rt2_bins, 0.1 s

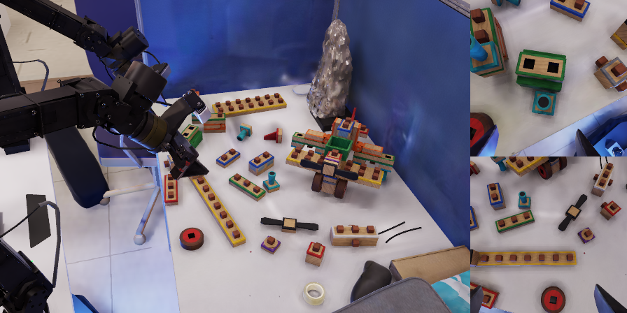R 351 -188 212, 68 3 -73, 5 -100 1, 88. L 371 176 101, 49 -38 -78, -61 -79 0, 63. Camera 161 -819 740, 31 71 -63, 92 -40 0

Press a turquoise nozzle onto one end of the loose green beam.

0 128 128 128 128 128 128 0 128 129 122 129 129 124 101
